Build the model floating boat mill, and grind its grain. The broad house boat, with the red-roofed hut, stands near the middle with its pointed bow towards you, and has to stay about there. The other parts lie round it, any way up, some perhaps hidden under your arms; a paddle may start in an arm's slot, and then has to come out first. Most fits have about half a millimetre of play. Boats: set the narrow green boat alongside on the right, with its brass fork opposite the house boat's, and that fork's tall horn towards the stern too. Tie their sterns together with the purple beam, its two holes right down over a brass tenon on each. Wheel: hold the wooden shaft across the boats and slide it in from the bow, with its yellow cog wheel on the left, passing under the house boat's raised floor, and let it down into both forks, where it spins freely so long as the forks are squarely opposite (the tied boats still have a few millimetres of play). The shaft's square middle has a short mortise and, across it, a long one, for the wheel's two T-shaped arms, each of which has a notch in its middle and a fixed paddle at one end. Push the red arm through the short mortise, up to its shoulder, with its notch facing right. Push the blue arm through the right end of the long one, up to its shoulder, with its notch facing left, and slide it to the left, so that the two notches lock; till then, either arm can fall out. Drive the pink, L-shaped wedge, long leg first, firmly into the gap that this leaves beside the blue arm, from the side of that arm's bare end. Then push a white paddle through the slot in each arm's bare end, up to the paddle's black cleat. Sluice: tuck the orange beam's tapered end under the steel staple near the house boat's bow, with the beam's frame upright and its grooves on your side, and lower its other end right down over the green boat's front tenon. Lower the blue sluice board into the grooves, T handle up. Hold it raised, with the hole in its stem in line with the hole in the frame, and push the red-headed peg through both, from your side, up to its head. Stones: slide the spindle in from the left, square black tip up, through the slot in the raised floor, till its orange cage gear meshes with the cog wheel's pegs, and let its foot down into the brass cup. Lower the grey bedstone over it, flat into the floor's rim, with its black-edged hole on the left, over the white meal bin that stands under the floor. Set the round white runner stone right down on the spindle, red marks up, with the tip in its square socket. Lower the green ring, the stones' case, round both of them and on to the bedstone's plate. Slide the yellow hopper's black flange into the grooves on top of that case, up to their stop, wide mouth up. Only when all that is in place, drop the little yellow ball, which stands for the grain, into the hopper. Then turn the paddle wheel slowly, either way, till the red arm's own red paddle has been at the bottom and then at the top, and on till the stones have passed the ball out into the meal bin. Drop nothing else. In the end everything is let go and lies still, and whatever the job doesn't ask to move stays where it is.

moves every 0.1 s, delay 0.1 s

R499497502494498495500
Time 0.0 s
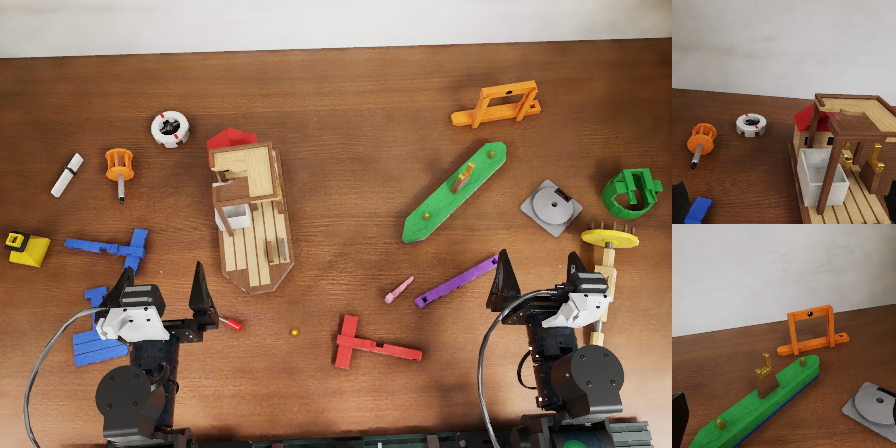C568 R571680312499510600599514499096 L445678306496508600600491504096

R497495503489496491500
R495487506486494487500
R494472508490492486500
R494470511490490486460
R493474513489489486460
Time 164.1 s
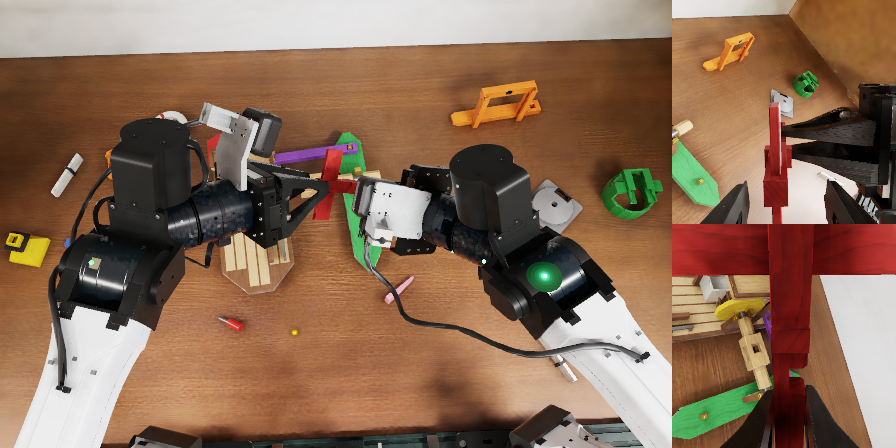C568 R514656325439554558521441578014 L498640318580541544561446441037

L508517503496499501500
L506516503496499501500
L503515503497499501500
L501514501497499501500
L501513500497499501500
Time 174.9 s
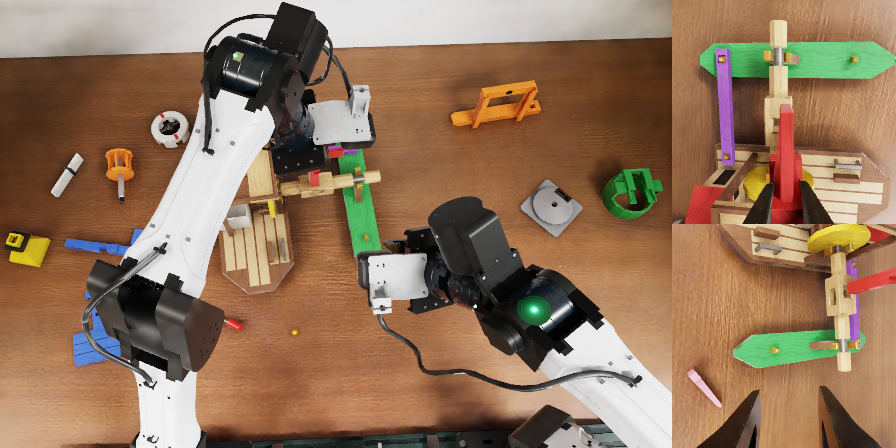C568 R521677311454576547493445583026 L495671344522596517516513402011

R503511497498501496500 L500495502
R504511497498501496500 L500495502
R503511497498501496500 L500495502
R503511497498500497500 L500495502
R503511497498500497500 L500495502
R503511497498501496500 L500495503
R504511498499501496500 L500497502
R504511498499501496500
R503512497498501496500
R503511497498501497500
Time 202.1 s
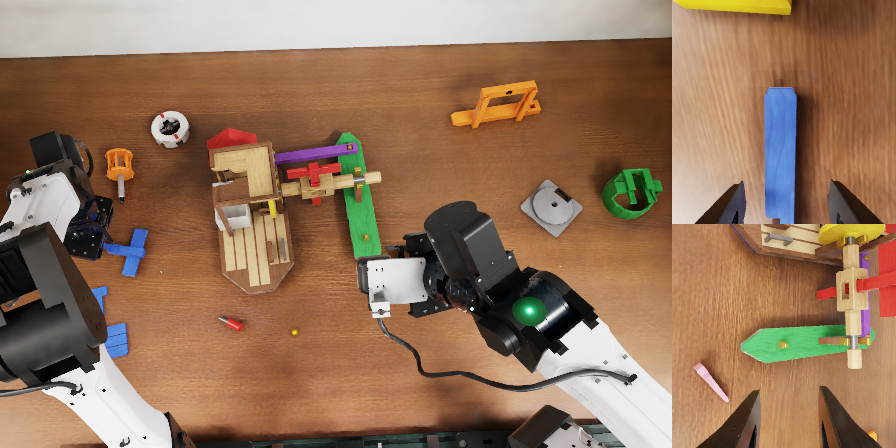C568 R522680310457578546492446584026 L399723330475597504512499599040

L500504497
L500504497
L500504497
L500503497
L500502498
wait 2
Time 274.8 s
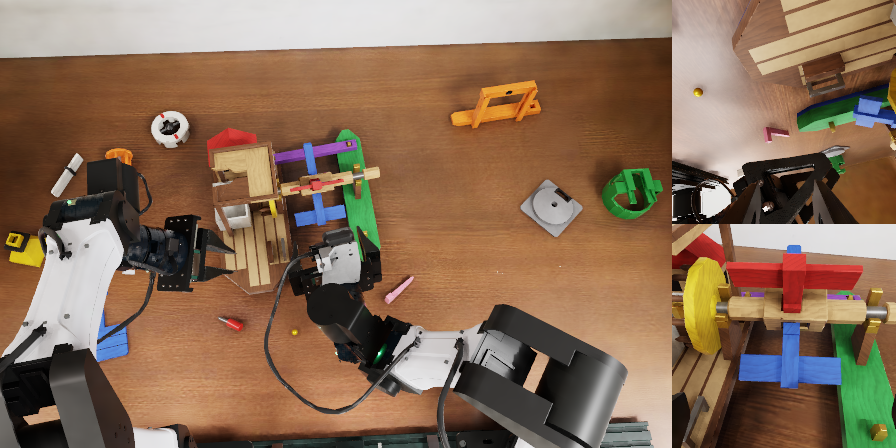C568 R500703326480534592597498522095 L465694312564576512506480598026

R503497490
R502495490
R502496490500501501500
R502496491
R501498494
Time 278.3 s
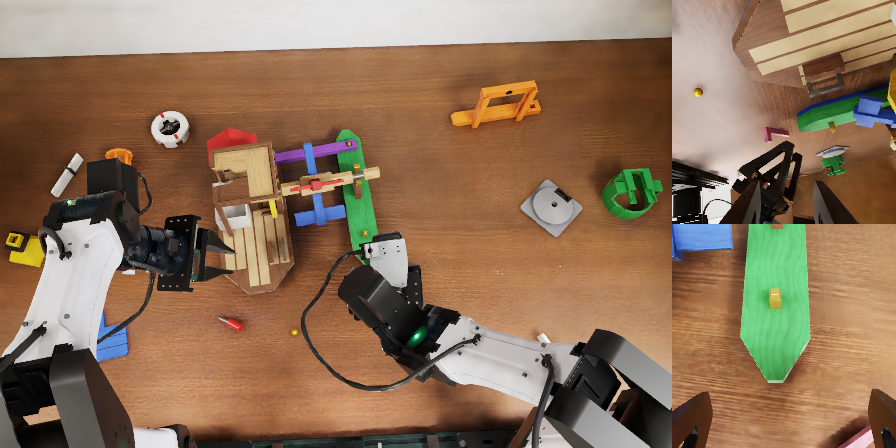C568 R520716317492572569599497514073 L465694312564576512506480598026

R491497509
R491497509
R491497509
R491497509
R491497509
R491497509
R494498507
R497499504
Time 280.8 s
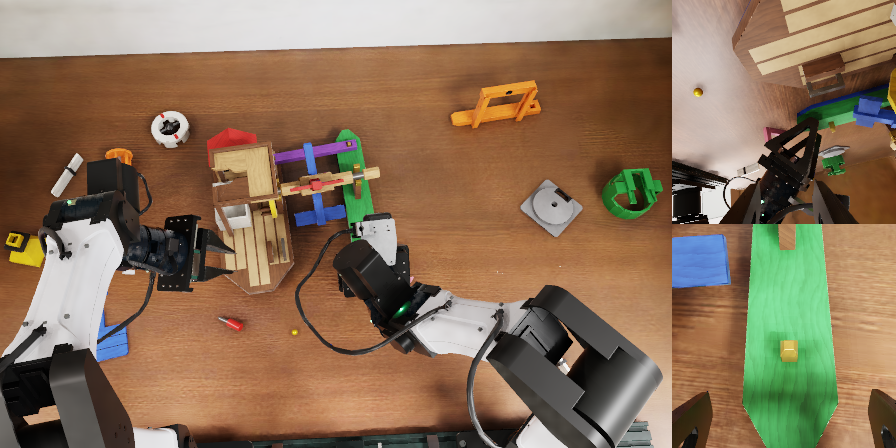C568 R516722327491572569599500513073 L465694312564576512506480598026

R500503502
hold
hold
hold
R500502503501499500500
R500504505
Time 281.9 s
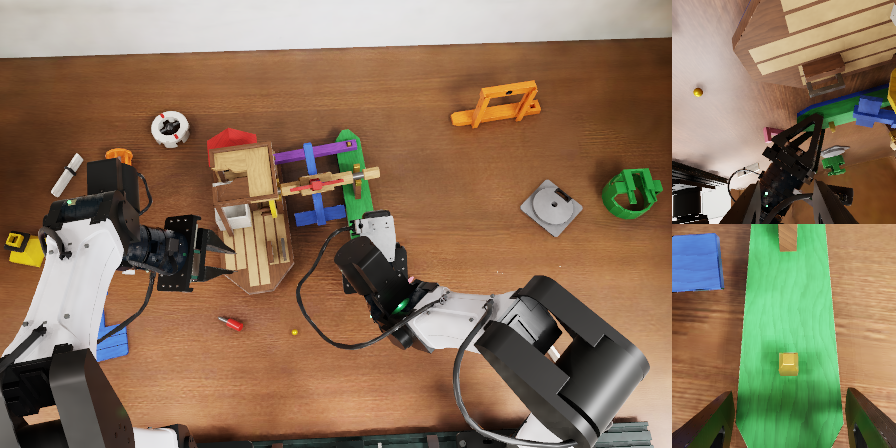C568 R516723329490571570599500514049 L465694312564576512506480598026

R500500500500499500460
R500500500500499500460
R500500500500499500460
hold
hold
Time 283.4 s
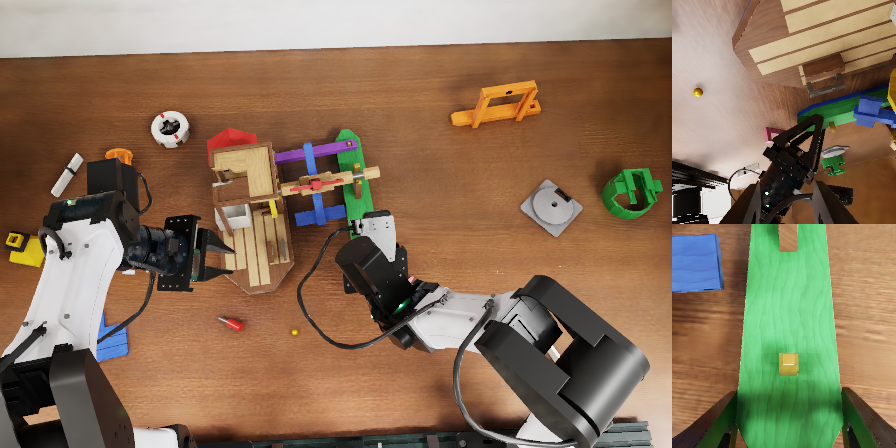C568 R516723329489571570599501514047 L465694312564576512506480598026

R503500493
R503500493
R503500493
R503500493
R504500493
R503500493
R502500495
R502500496
R502500495
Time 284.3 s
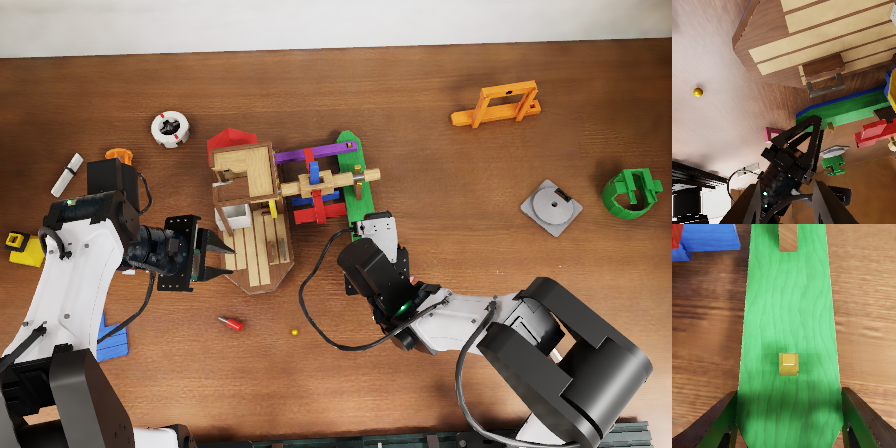C568 R517723328489571570599500515047 L465694312564576512506480598026

R502499496
R502500496
R501499496
R501500496
R501499496
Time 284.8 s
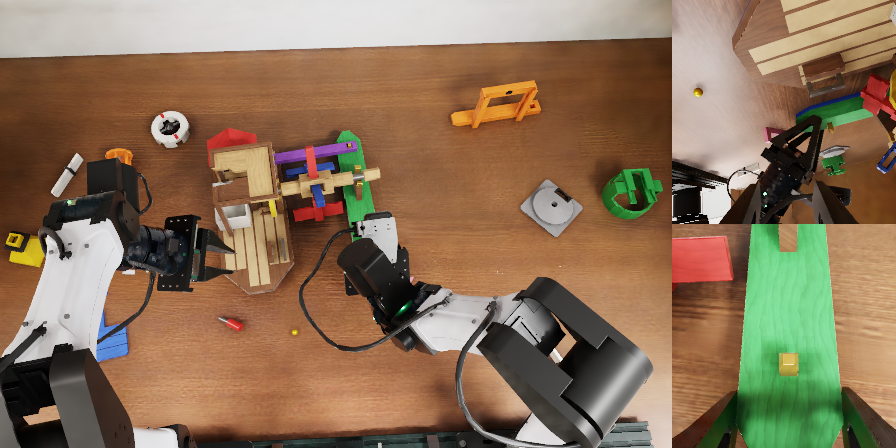C568 R517723328489571570599500515047 L465694312564576512506480598026

R501500496
R501499496
R501500496
R501500496
R501500496
R501500496
R501500496
R501500496
R501499497
R501499498
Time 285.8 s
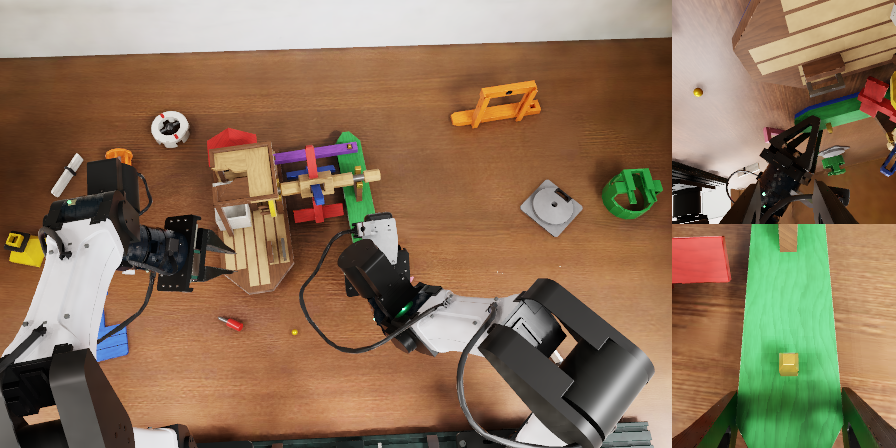C568 R517723328489571570599500515047 L465694312564576512506480598026

hold
hold
hold
R501499500500500500522
R500500500500500500522
R500500500500500500519
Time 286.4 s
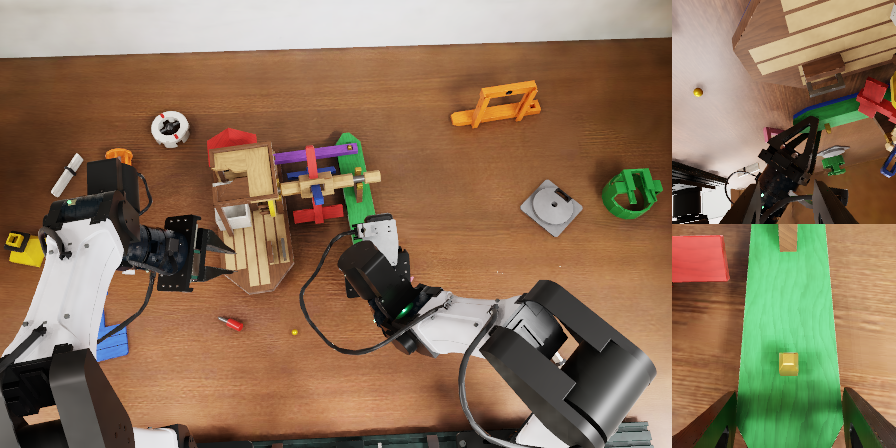C568 R517723327489571569599500515058 L465694312564576512506480598026

hold
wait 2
R501499500
R500498498500499500500
R500497499
hold
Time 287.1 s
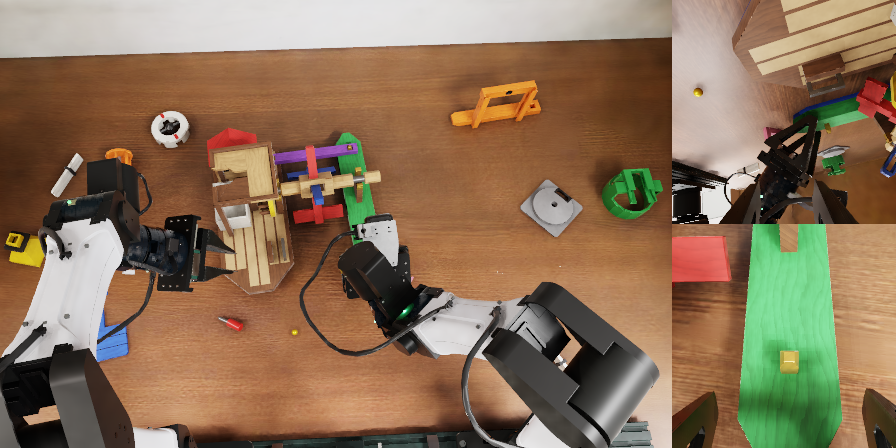C568 R517722327489571570599501515068 L465694312564576512506480598026

hold
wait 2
R501493492
R502485485
R501480483499501501500
R501480487498504503500
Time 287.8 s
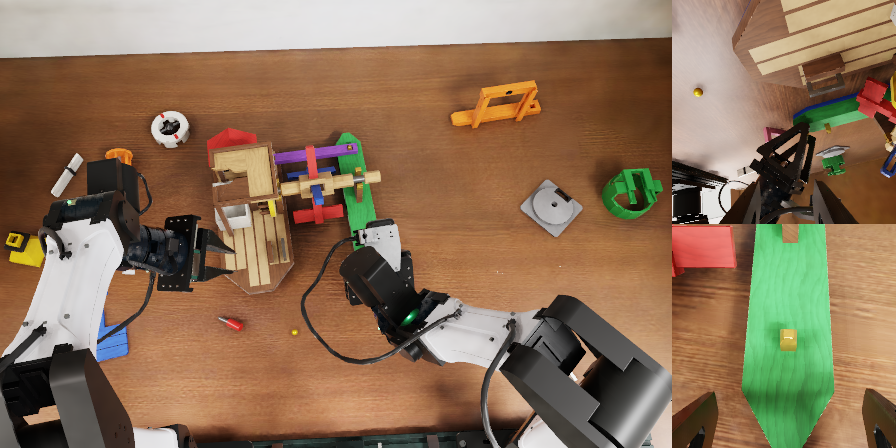C568 R517720323488572568598499518068 L465694312564576512506480598026

R504487494494509505464
R504490502491513507464
R501489509489516509483
R496485514489518513500
R498484515488520514500
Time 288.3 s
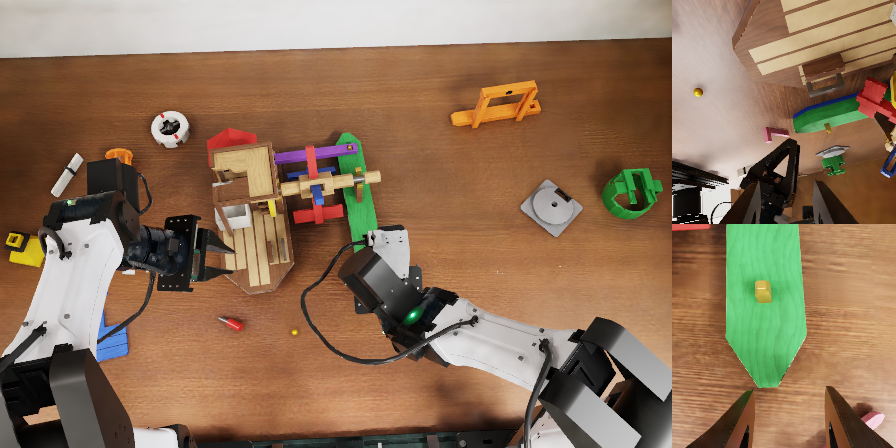C568 R522718317496583556600501505032 L465694312564576512506480598026

R500486512487521513500
R500487510486522512500
R500487509486522512500
R501488508486523511500
R502490506486523510500
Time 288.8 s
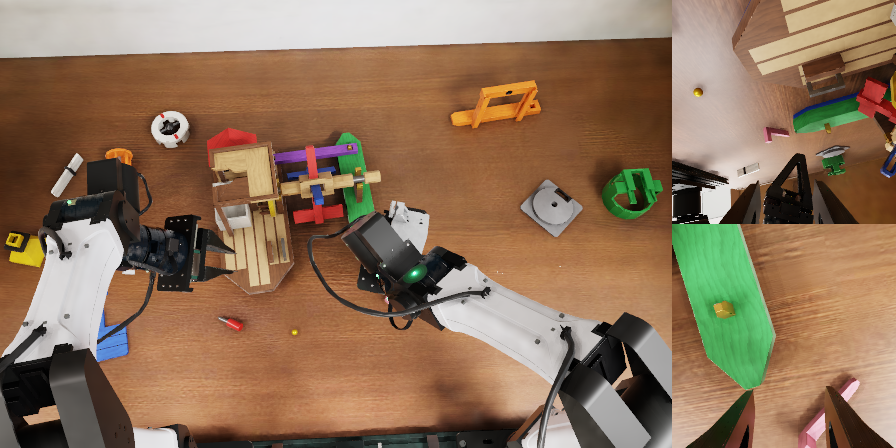C568 R525712317501593538597508478032 L465694312564576512506480598026

R503489505486523509500
R503488504487523509500
R503489504487524508500
R503490502487524508500
R503497502487524507500
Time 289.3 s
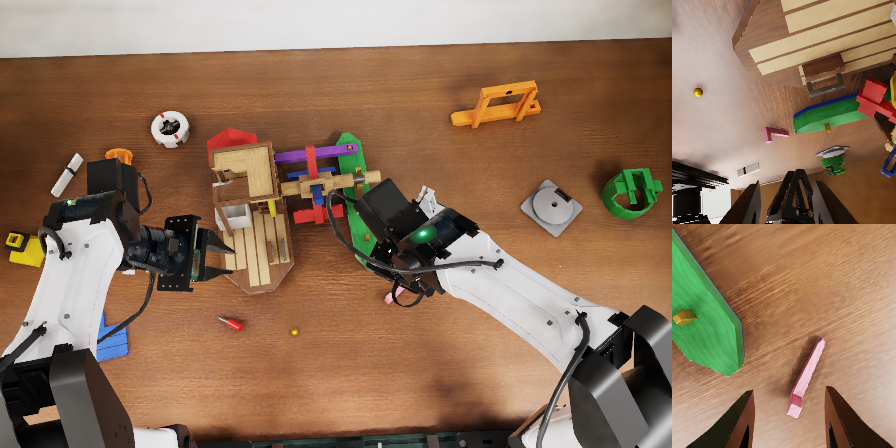C568 R529708314503598520588506454032 L465694312564576512506480598026

R503501502487524506500
R502508502487523505500
R501511502489521505500
R498509504493515504500
R497508506496510503500
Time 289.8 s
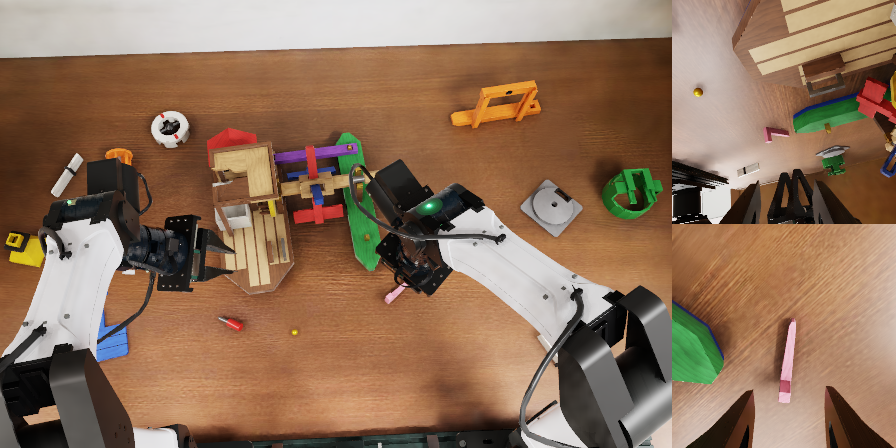C568 R532709312502600503573501432032 L465694312564576512506480598026

R497509506497507502500
R499511507498505501500
R500512506498505501500
R500514506498504500500
R502516504497504500500
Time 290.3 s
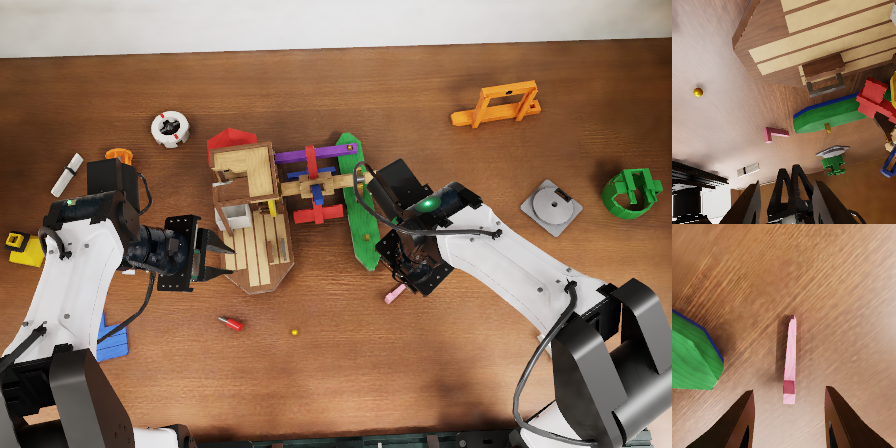C568 R531711312500600501570501428032 L465694312564576512506480598026

R503515502497504499500
R503512501497503499500
R503511501497503499500
R503510502497503499500
R503510502497503499500
R503510502498503500500
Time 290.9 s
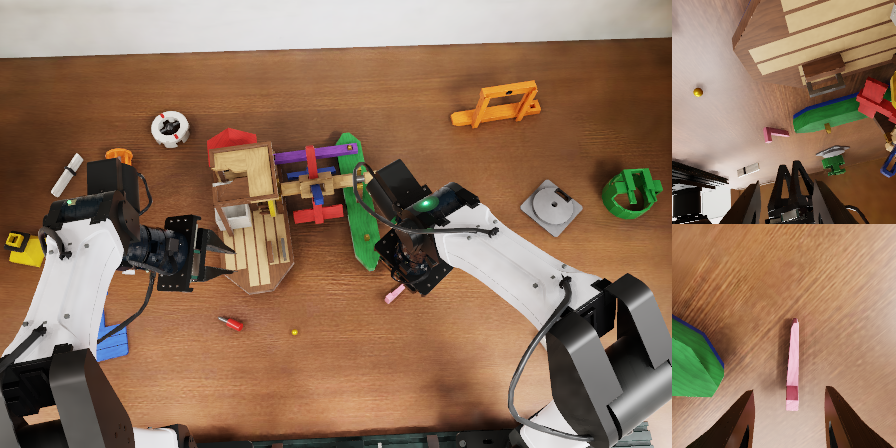C568 R531712312500600501569500428032 L465694312564576512506480598026

R503509502498503500500
R503509501498503500500
R503508501497503499500
R503508502498503499500
R502508502498502500500
R502508502498502499500
R502508502498502499500
R502508502498502499500
R502508502498502499500
R503508502498502499500
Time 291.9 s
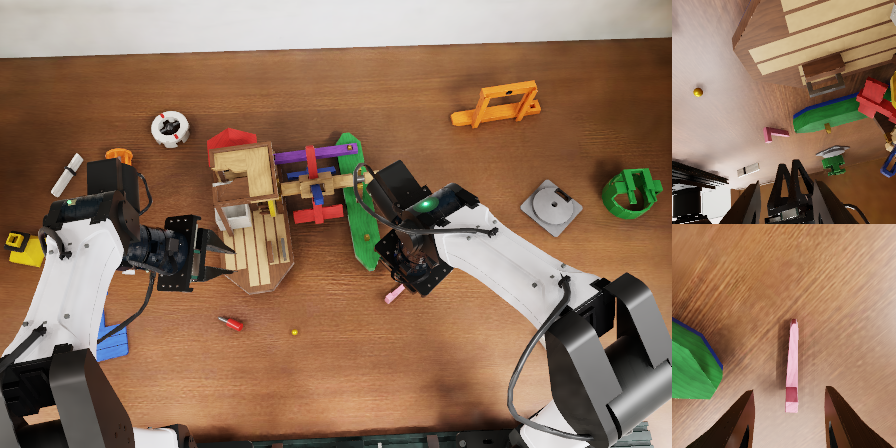C568 R531713312500600500569500427032 L465694312564576512506480598026

R502506502
R501503503
R501502503
R501502503
R501502503
R501502503
R500502503
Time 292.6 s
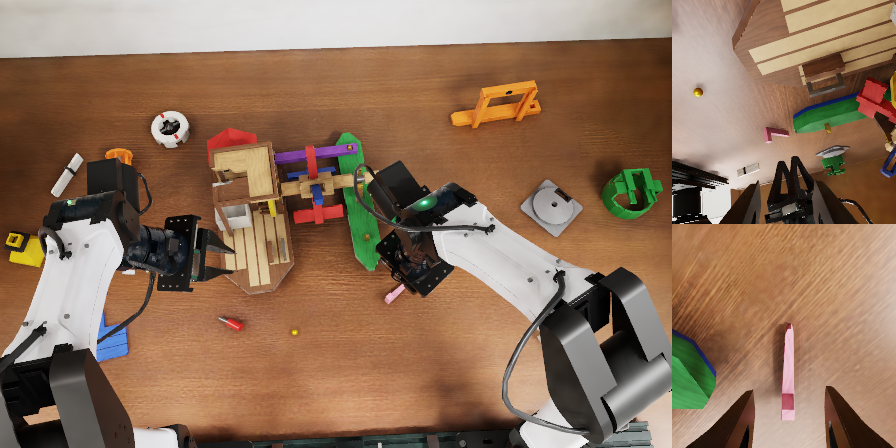C568 R532715312501600499568498426032 L465694312564576512506480598026

R499500502
R499499502
R499499502
R498499501
R500507502
R501515502
R503515499
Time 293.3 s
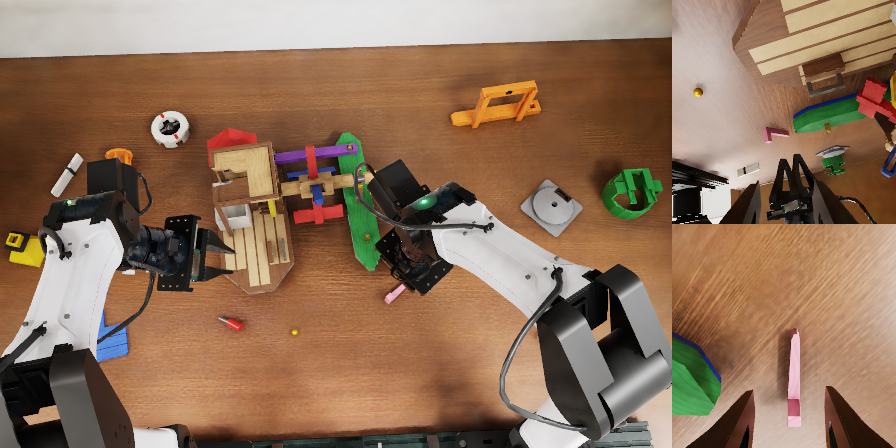C568 R531716314500600501567501426032 L465694312564576512506480598026

R505517495
R503515496499501500500
R503515496
R503512495
R503511496
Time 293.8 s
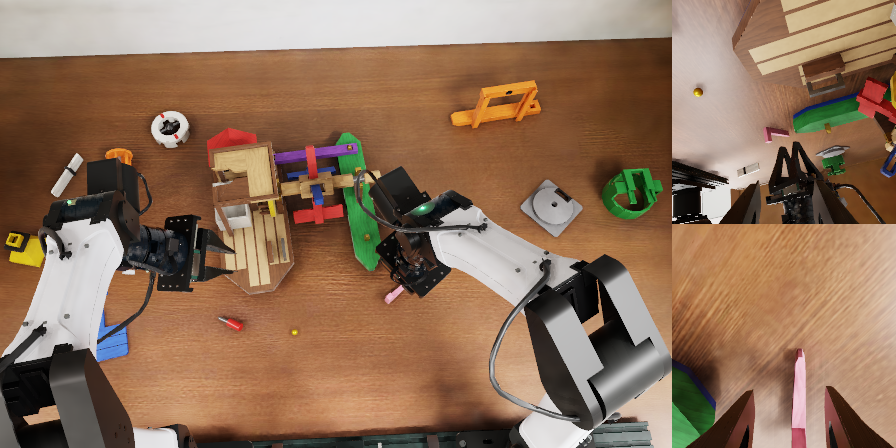C568 R532721314500600501567501425032 L465694312564576512506480598026

R502511496
R502511496
R502512495
R502510496
R502507495
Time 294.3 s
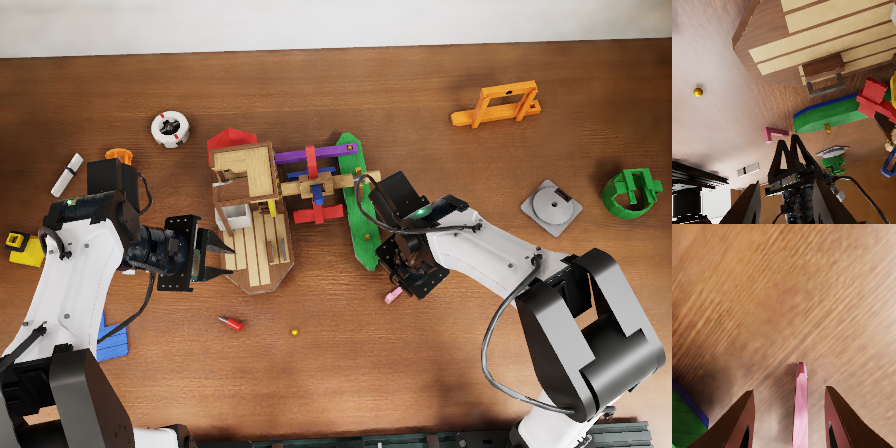C568 R532725314500600501566501425032 L465694312564576512506480598026

R502504495
R502503496
R501503496
R501502497
R501502497
R501502496
R501502496
R501502497
R501502496
R501502496
R501502496
R501502496
R501502497
R501502497
R501502498
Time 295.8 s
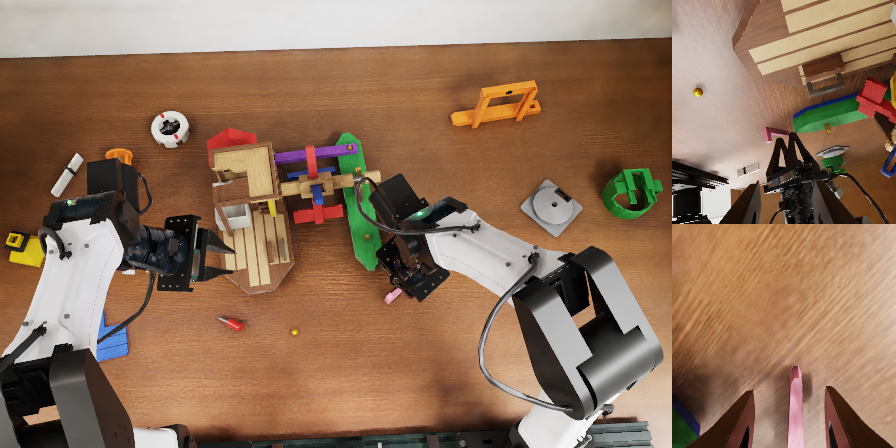C568 R532726313500600500566500425032 L465694312564576512506480598026

R501502498
R501501498
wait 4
R500503499
R500505500
R500505500
R501504499
R501502499500500500468
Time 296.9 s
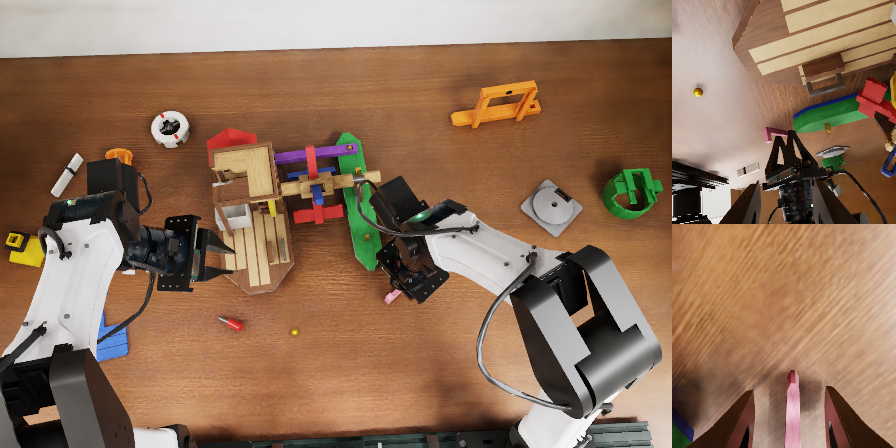C568 R532727313500600500566500425032 L465694312564576512506480598026

R501501499500500500468
R500501500500500500490
R500501500500500500495
R500501500500500500495
R500501500500500500495
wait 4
R500489501 L502498505506500505509
R500478502 L505496509512501510509
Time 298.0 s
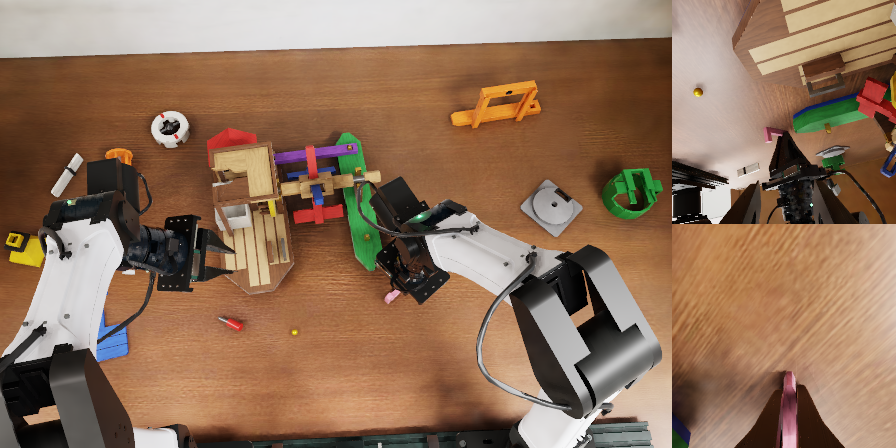C568 R532727313500600499566499425006 L465694313563576513506478597030

R498468504502499501495 L506491511516500514500
R493458513506499503495 L507488509517498515500
R485451522510499507495 L505485510518495514500
R480451525512499509495 L505484510517494513500
R472452529515498513495 L505481511518492510500
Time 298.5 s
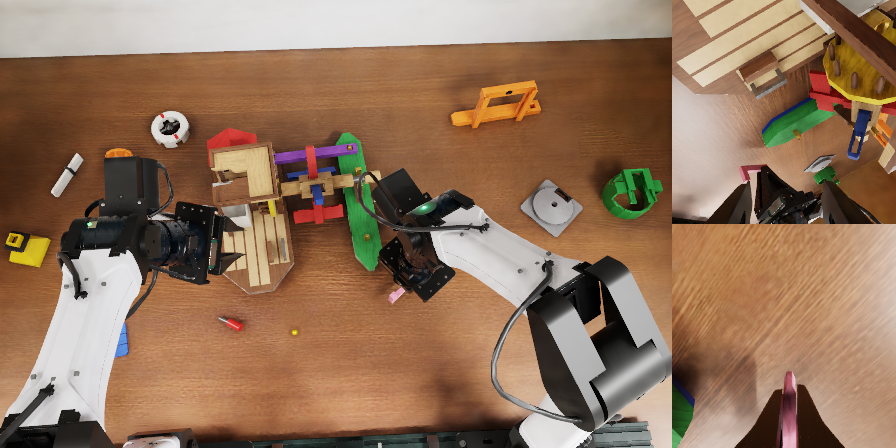C568 R533719312501600498566498425006 L469688319552579533512454588034

R467451532518497516495 L505478511518492509500
R463447533520497518495 L505474509519490506500
R459443535521496520495 L505471509520490505500
R458438531521495520495 L505468507520489502500
R458435527521494520495 L505466505519489500500
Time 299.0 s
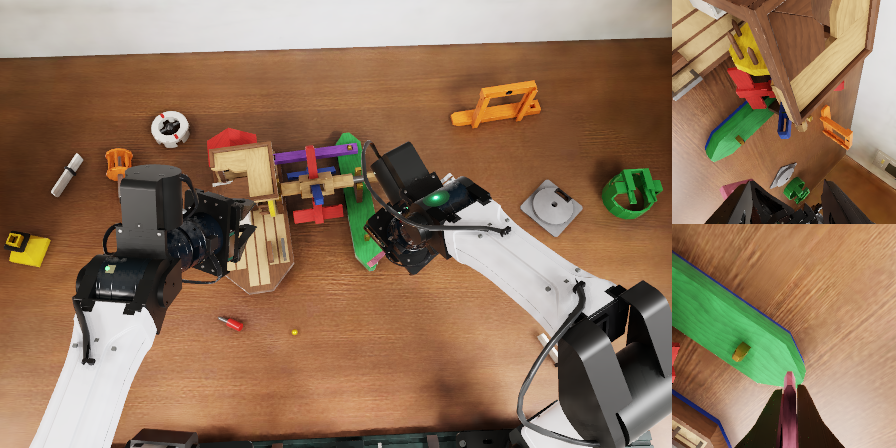C568 R521704325481596520564528429006 L475674325543565563511427568034

R459430523521494520495 L505464502519489497500
R460426521521493521495 L504462500519489496500
R461422518521493521495 L503461497519489493500
R463420515521493521495 L502460496519489492500
R463421515521493521495 L501460492518490489500
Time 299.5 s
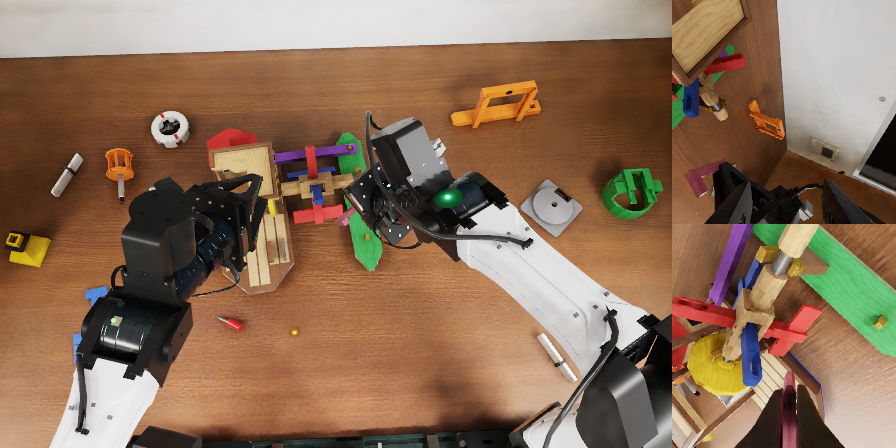C568 R510687334460583538559555441006 L479657325541541581500411545034

R463422515520494521495 L500460490517490488500
R463425515519494521495 L499464490515491487500
R463427515519494522495 L498467492513492487500
R467431512517494521495 L498480500508493490500
R471440508514495518495 L500490507504495493500
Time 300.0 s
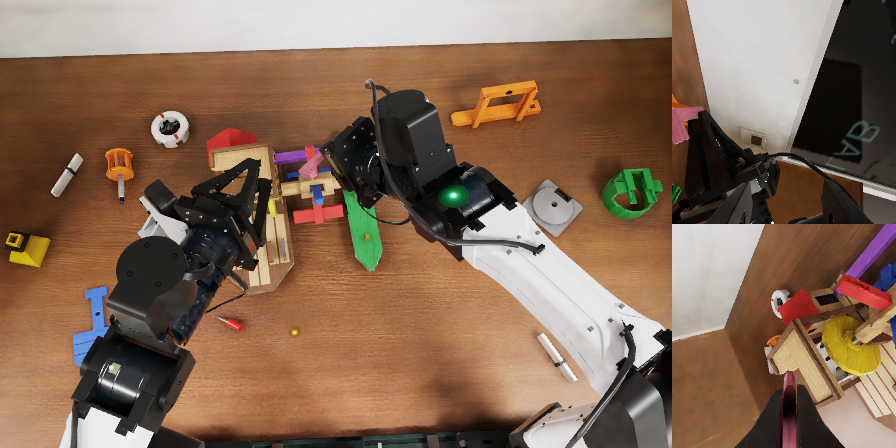C568 R497664343440558554543581461006 L482639322539512591482404521034

R475449505511495514495 L501498510502496496500
R480462501508496510495 L500501508501497498500
R482467501507496508495 L500504505
R483468500507496508495 L499504502
R484467500507496508495 L499502501
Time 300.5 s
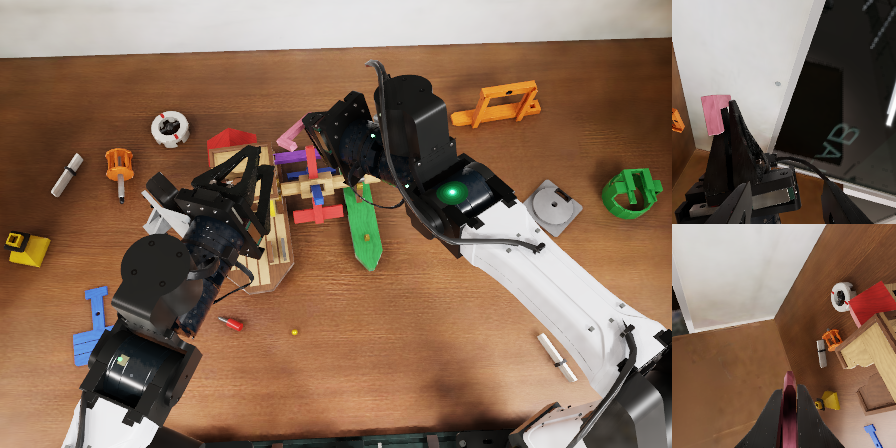C568 R491652347431542559531591472006 L482637324537508592477404517034

R485467499507496508495 L499502500
R486469499507496507495 L499502500
R487471499506496506495 L499502500
R487472498506496505495 L499502500
R487471498507496506495 L499502500
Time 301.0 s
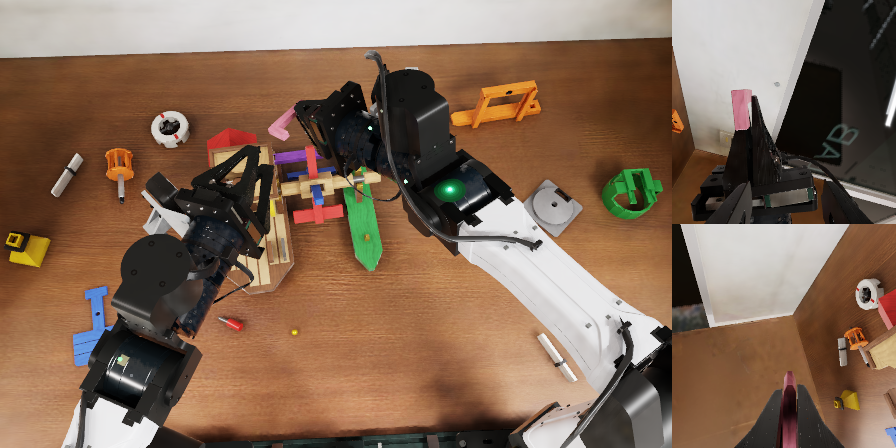C568 R489648348427536559526593476006 L482637324537507593477404517034

R487470498507496506495 L499502500
R488475497505497505495 L500502500
R490479497504497503495
R490479497504497503495
R491479497505497503495
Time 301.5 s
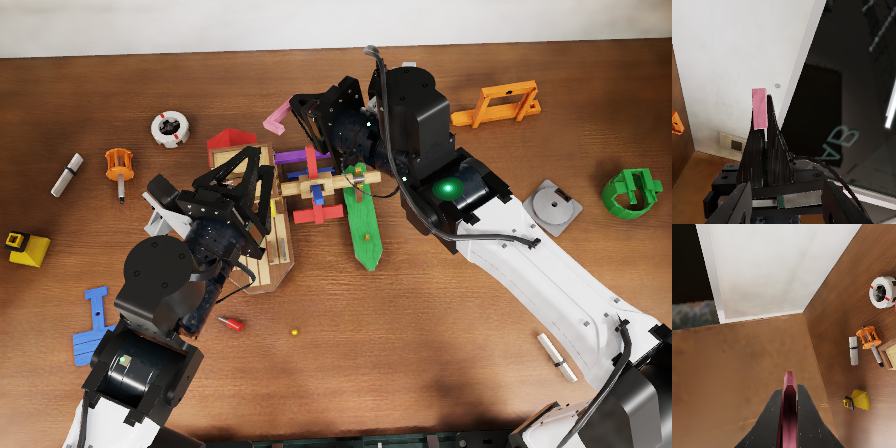C568 R488646349426532559523595478006 L482637324536507593477404517034

R491479497504497503495
R492480497504498503495
R492480497504498502495
R492480497504498502495
R492480497504498502495
R492481497504498502495
R492481497504498502495
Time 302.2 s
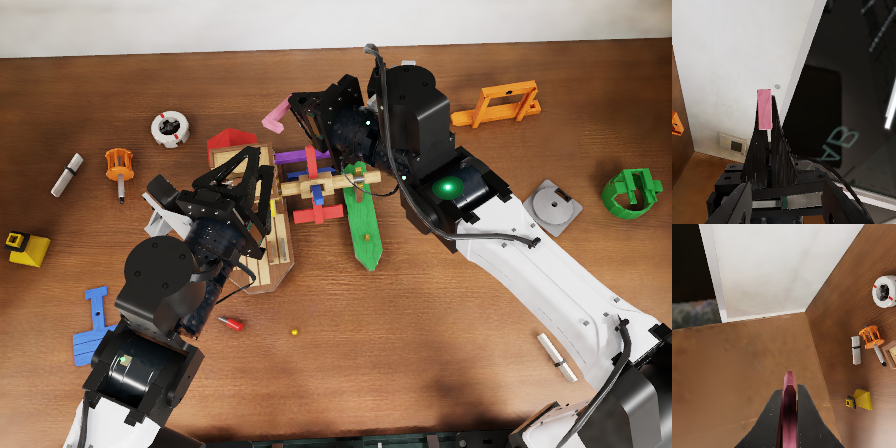C568 R488645349426532559523595478006 L482638324536507593477404516034

R492482497504498502495
R492482497504498502495
R492482497504498502495
R492482497504498502495
R492482497504498502495
R494484497504498502495
R497490498503499501495
R499495499
R499495499
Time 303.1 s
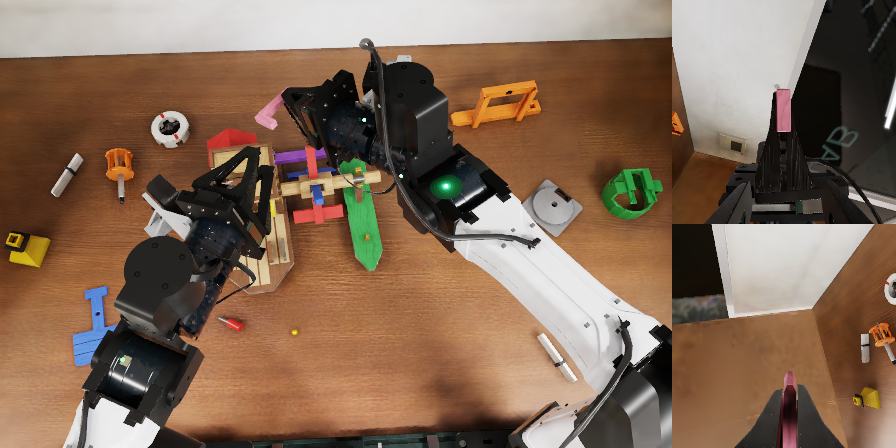C568 R486642348424529559522596481006 L482637324536507593477404516034

R499495499
R499495499
R499495499
R500495500
R500495500
R500496500
R500497500
R500498500
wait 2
L502500508499501500500
L504500515499502501500
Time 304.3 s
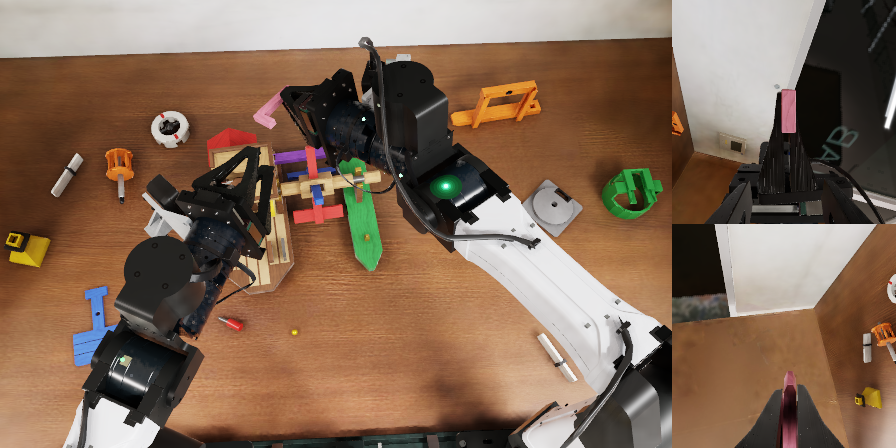C568 R486641348424528559521596482006 L482637324536507593477404516034

L504500514
L505496515500503501500
L503489514501503500500
L503485514502503500500
L503486512502503500500
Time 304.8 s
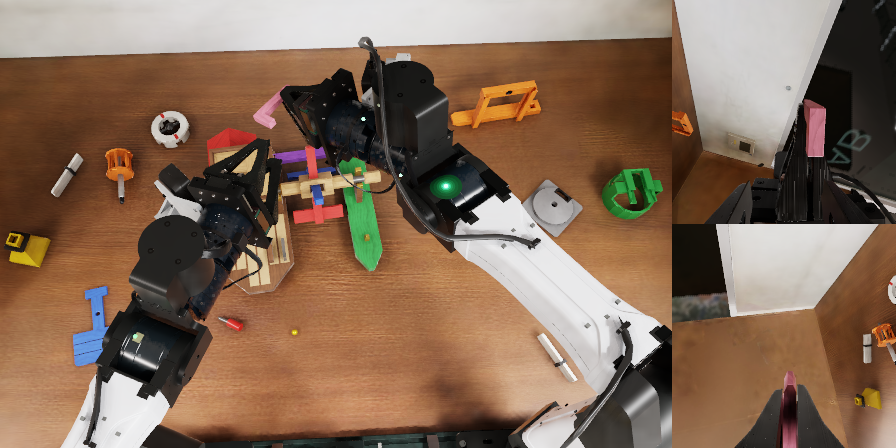C568 R486641348424528559522596482006 L484641329538511592478405521034

L503486511503502500500
L503487511503501500500
L502487511503501500500
L503488511
L502487509
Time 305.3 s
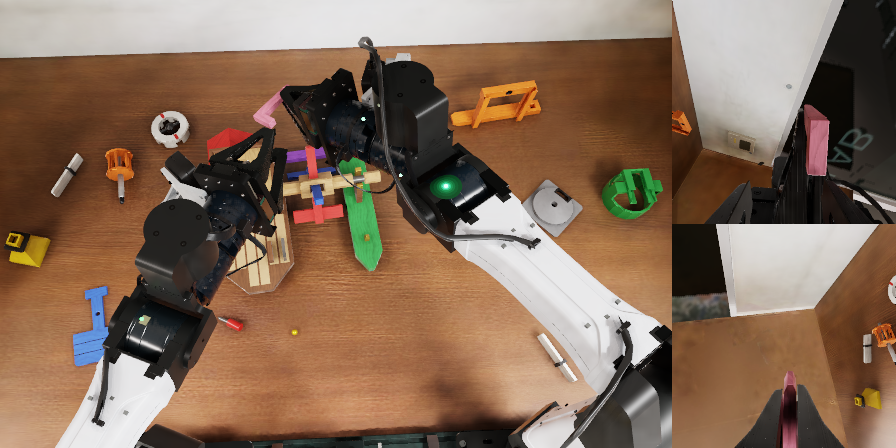C568 R486641348424528559522596482006 L486641333539511591478405521034

L501487507
L500487505
L500486505
L500487505
L500487505
L500487505
L500487505
L500487505
L499488503
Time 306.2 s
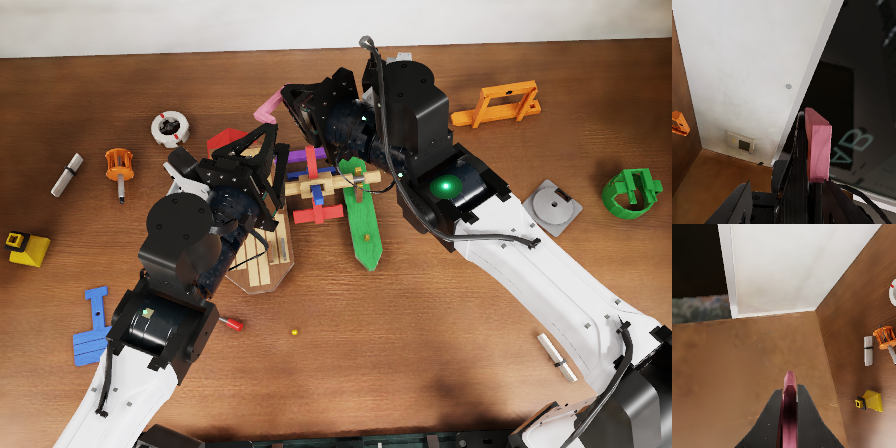C568 R486640348425527560521596483006 L486640334540511591478405521034

R499501498 L499491502
L499498500
hold
hold
hold
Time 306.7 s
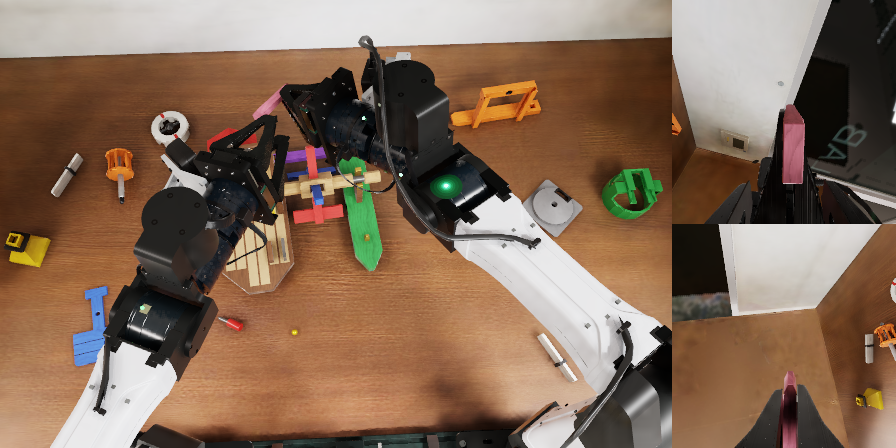C568 R486640348424527559521596483006 L486638335540509591478404519034

L499500503
L499499506501499502500
L499499505
L499499503
L499499501500499500465
L499499501500499500465
L499499501500499500489
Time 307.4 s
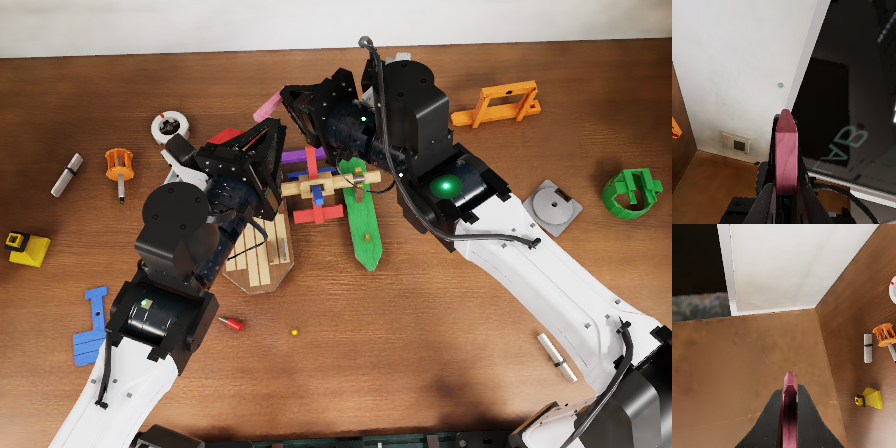C568 R486640348424528559522596482006 L486638336540509591480404518007

L499499501500499500493
L499500501500499500493
L499499501500499500493
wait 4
R500500500500500500514
R500500500500500500514
R500500500500500500510
L499502500
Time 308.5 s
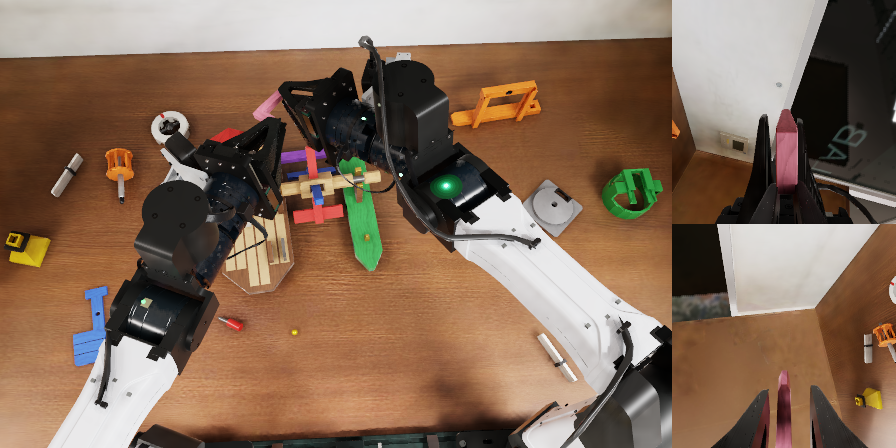C568 R486640348424528559522596482018 L486637336540508591479404518007

L499502500
L499502500
R507498494 L499502500
R514495489 L499502500
R519493485 L499502500
R521494484 L499503500
R519501487 L500502500
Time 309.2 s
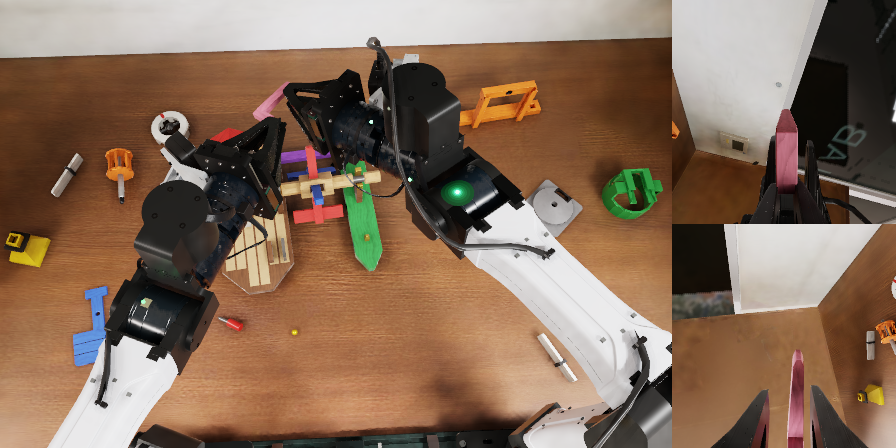C568 R488637345424526559521596484019 L486637336540508591479404518007

R514509493 L500502500
R513512496498500498500 L500502500
R513512496 L500502500
R514510495 L500502500
R514508494 L500502500
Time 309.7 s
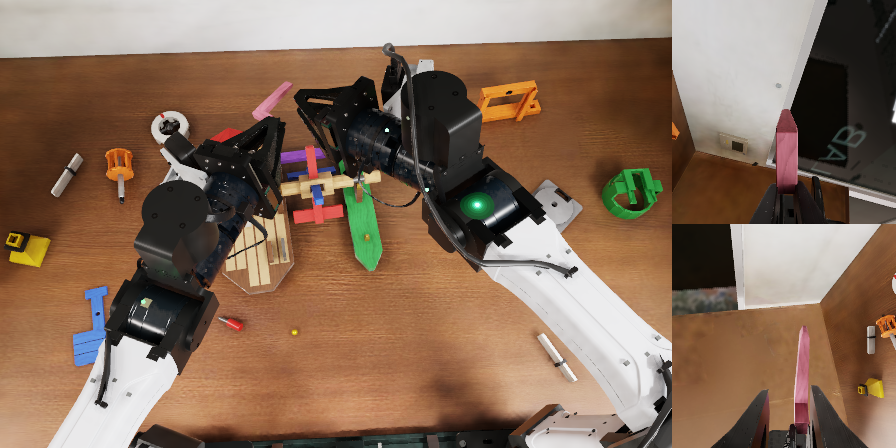C568 R491635341423526558521597484019 L486637336540508591479404518007

R514508494 L500502500
R514509495 L500502500
R512510497 L500502500
R509511499 L500502500
R507512500 L500502500
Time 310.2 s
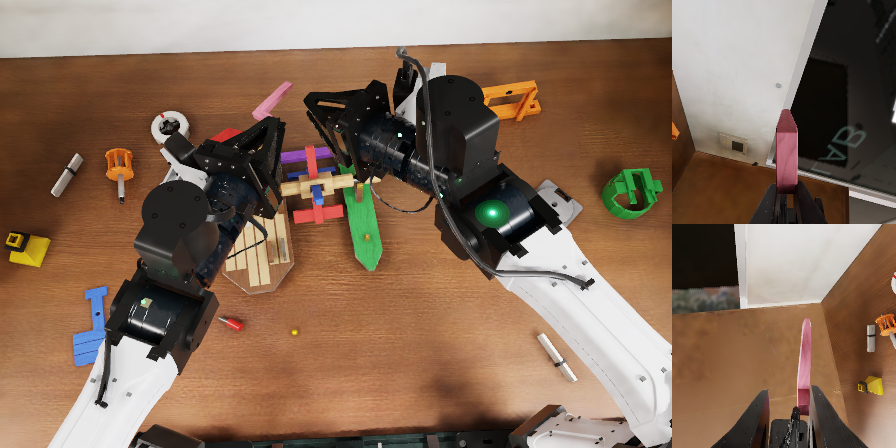C568 R494633339423525558520597485019 L486637336540508591479404518007

R507513500 L500502500
R507513500 L500502500
R507513500 L500502500
R507513500 L500502500
R507513500 L500502500
R505509500 L500502500
R503504500 L500502500
L500502500
